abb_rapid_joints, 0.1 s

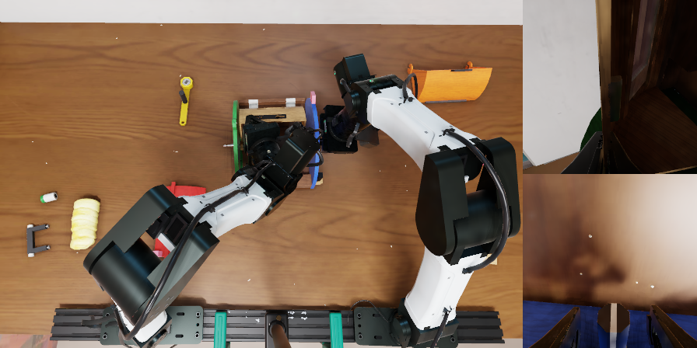R joints 15 120 85 -47 -13 102, 397 -109 39, 8 25 -96, -99 -5 -10, 40. L joints -44 109 56 12 -57 60, 411 60 114, 88 32 -35, -36 -2 -93, 3. Camera 63 34 786, 32 0 -95, 1 -100 0
T_ROB_R: MoveAbsJ [15.5,119.9,85.0,-47.2,-12.8,101.6], vmax, fine, tool0;
T_ROB_R: g_MoveTo 40.0;
T_ROB_L: MoveAbsJ [-44.5,109.5,55.9,12.3,-56.8,59.7], vmax, fine, tool0;
T_ROB_L: g_MoveTo 3.0;

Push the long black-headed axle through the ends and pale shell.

T_ROB_R: MoveAbsJ [15.5,119.8,85.0,-47.2,-12.8,101.6], vmax, fine, tool0;
T_ROB_R: g_MoveTo 40.4;
T_ROB_L: MoveAbsJ [-45.0,109.9,56.3,12.0,-57.7,59.3], vmax, fine, tool0;
T_ROB_L: g_MoveTo 0.0;
